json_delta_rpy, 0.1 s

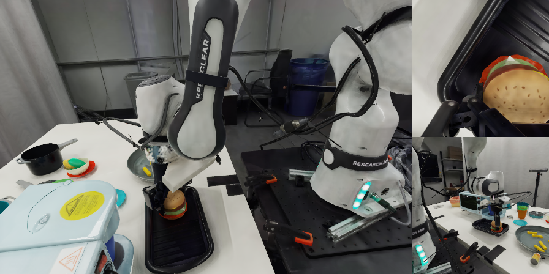R 448 -39 31, 1 -1 -100, 73 68 0, 72. Camera 376 377 461, -6 -88 -47, -100 9 -4

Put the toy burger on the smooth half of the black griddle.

{"arm": {"position": {"x": 0.3, "y": 0.9, "z": 0.8}, "rotation": {"roll": -0.1, "pitch": -0.3, "yaw": 0.0}, "grip": 0.43}}
